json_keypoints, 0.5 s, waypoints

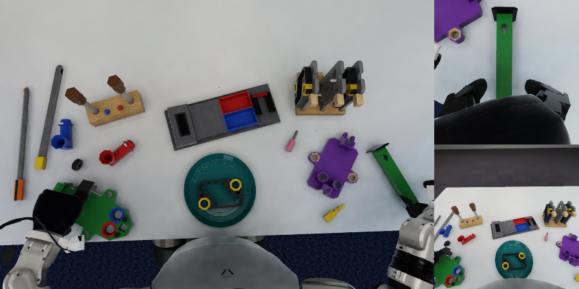R 160 -462 46, 36 18 -92, 45 -89 1, 57, tips -15 48 126, -17 115 124, -48 41 56. L 143 328 25, 4 5 -100, 89 -46 1, 94, tips 19 24 123, 18 135 131, 47 35 55. Camera 155 15 692, 20 -1 -98, -3 -100 1
{"right": {"points": [116.5, -482.7, 155.5, 142.1, -427.3, 45.3, 177.1, -496.1, 45.8], "thumb": [-14.9, 47.8, 126.4], "index": [-17.3, 114.9, 124.2], "middle": [-48.2, 40.9, 55.8]}, "left": {"points": [138.4, 322.4, 144.3, 193.4, 302.1, 25.1, 92.1, 354.3, 24.0], "thumb": [18.8, 23.7, 122.8], "index": [18.2, 134.5, 131.3], "middle": [47.0, 35.1, 55.0]}}

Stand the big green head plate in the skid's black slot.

{"right": {"points": [116.2, -482.3, 155.0, 142.7, -428.4, 44.7, 176.0, -494.4, 45.3], "thumb": [-15.0, 47.2, 126.4], "index": [-17.6, 116.4, 124.2]}, "left": {"points": [138.9, 319.6, 126.0, 193.2, 298.8, 6.6, 92.5, 352.2, 5.9]}}
